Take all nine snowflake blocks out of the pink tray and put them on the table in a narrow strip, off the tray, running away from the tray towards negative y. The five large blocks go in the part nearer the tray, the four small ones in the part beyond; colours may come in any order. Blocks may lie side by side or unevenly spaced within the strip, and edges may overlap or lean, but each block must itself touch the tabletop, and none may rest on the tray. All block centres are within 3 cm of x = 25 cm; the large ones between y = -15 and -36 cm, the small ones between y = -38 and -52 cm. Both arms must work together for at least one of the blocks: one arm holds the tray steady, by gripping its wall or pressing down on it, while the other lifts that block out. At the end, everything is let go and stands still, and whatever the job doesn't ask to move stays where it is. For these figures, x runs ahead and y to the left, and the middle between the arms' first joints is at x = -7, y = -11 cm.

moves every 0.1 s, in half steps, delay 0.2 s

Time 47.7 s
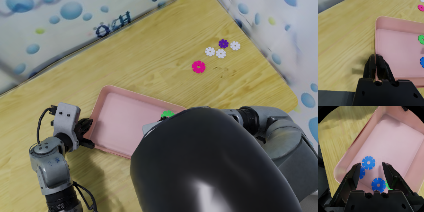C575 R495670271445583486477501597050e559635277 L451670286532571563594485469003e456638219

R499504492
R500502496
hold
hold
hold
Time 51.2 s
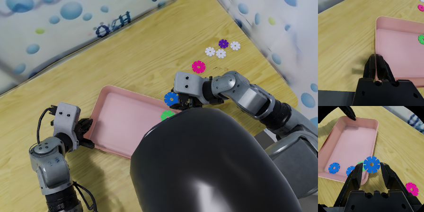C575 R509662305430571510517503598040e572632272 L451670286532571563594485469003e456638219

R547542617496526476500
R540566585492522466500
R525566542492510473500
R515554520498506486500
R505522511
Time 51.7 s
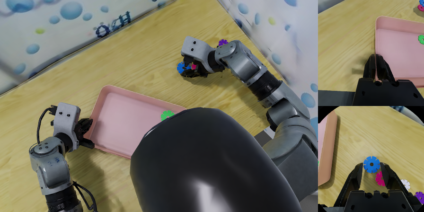C575 R518673326446582517535503593040e567629280 L451670286532571563594485469003e456638219

R498500514505500502500
R500496511503500501514
R502496510503502501513
R503496507503502501508
R503496507
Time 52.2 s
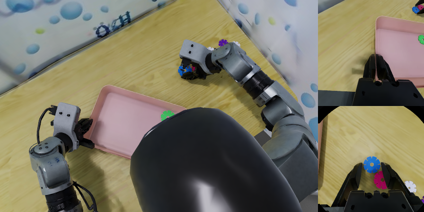C575 R517676327446583517534503594051e565630281 L451670286532571563594485469003e456638219

R504496509
R504496509
R505496507
R505496507
R503496507
R502496505
R502496504
R502496504
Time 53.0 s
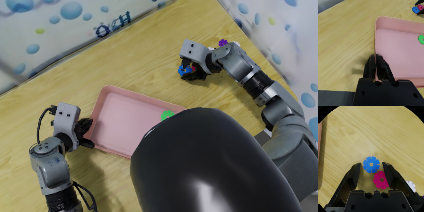C575 R518676327447583518535502594051e565630281 L451670286532571563594485469003e456638219

R499496503
R499496503
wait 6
R498474501
R498448501
R497404497498476495500
R493372494494452492500
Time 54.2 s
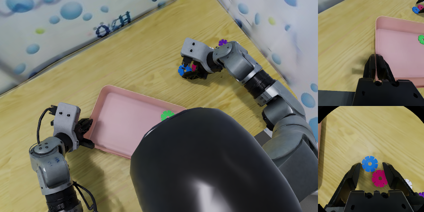C575 R519673328448583520536500593052e566626283 L451670286532571563594485469003e456638219

R487378466495428485500
R477402434492414482500
R466450397495406478500
R460486375499404478500
R457506362504402479500
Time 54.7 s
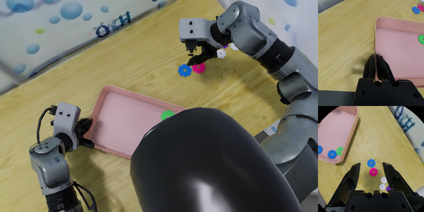C575 R515647321453588493484499599052e566612292 L451670286532571563594485469003e456638219

R456502364509402481500e466474522
R459526376512402482500e455482522
R468556383510404483500
R485600426509414485500
R496624471513424490500
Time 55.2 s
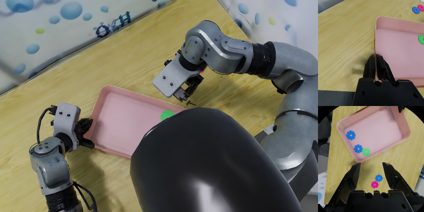C575 R505650293480594473421500561052e560609296 L451670286532571563594485469003e456638219

R503610501510450493500
R503584503507470497500e478512499
R503544503504488498500e488498503
R501520497
R498506496
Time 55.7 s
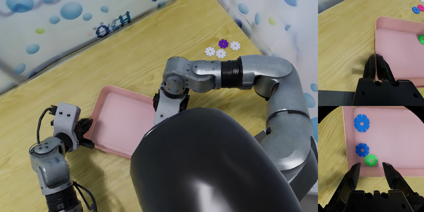C575 R505670289493597476404500528052e554614296 L451670286532571563594485469003e456638219

hold
R495498498
R495498498
R497500497
hold
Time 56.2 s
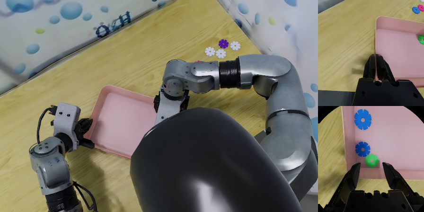C575 R505670289494597475404501527052e553614296 L451670286532571563594485469003e456638219

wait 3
R500516500
R503534501
R503538501
R505532502
R503518503
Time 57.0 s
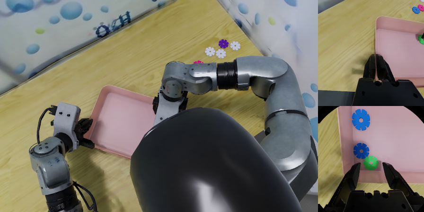C575 R504674289493596474404500528052e552615295 L451670286532571563594485469003e456638219

R505510502
R504504500
R504504498
R504504498
R504504500
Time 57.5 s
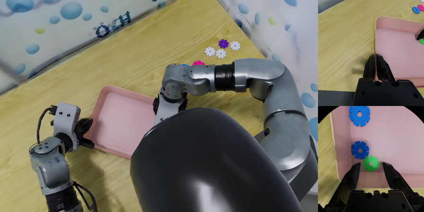C575 R504676289493596475404500528052e552616295 L451670286532571563594485469003e456638219

R502504499
R502502499
R503504501500500500482
R502504499500500500482
R499504498500500500490
R496504495500502500494
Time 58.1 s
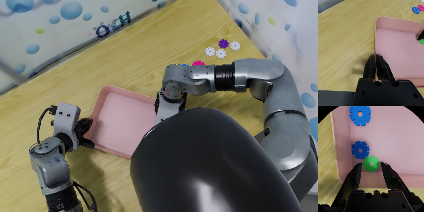C575 R504676289493597475404500527040e552616295 L451670286532571563594485469003e456638219

R498474496500502500494
R498444496498502501494
R496394495476528510504
R490360498456556519500
R494380542461582521500
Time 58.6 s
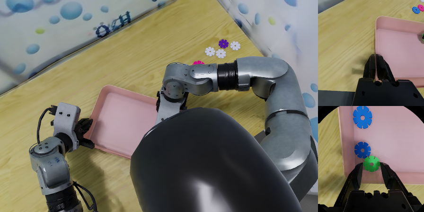C575 R505669289492596473405501532040e555613295 L451670286532571563594485469003e456638219

R496412580474594520500e547458497
R502462619487602515500e533478494
R507492635492606512500
R507526639498606505500
R509546640502608499500
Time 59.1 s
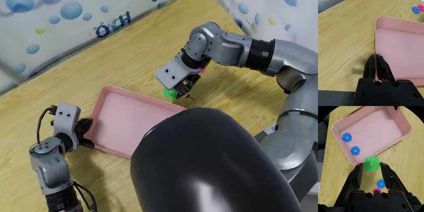C575 R506655307460588474448502586040e562608295 L451670286532571563594485469003e456638219

R507576595505590481500
R509598551504574463500
R511584519502542469500
R516562517503520481500
R514528518504508494500
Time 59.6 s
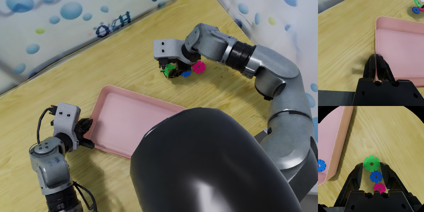C575 R505672323465594499507504600040e555615295 L451670286532571563594485469003e456638219

R504510509
R501498506503500501514
R498496505503500501513
R497496503503500501508
R498496505
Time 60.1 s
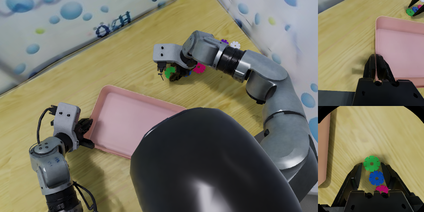C575 R508676324467594501511502599051e552617295 L451670286532571563594485469003e456638219

R497496503
R499496503
R499496503
hold
hold
hold
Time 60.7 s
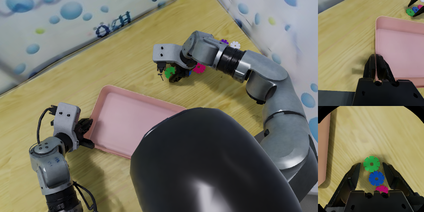C575 R507676325467594502511502599052e553617295 L451670286532571563594485469003e456638219

R505476502 L499502498499500498531
R510456502 L499502498499500498531
R548436501500522511500 L501492497499502498521
R580430498502544523500 L500482500
R604428502509566535500 L496464502
R593428503515574544500 L493448505
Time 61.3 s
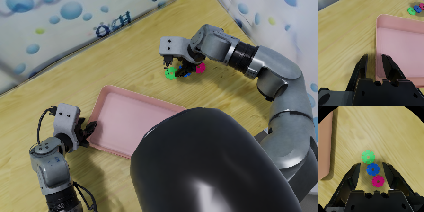C575 R518668326466593509524500597052e562614291 L450670285531572562594485470032e455637219

R591422513521572543500 L502436504503510501500
R593414523528570538500 L516434502500520500500
R572426525525548526500e545510432 L570454495500544504518
R553442521516526517500e525504458 L620476489497566508518
R525468513508510508500 L652498483496586511509
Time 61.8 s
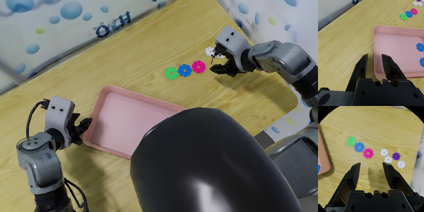C575 R542656327457581541570501571052e583615276 L452659286536573558591488459041e451633222

R517490504 L656508482498596514500
R505500498 L659518478500600515500
R505504496 L656522477503598516500
R505504496 L650528478503588516500
R505504496 L640532476505576515500
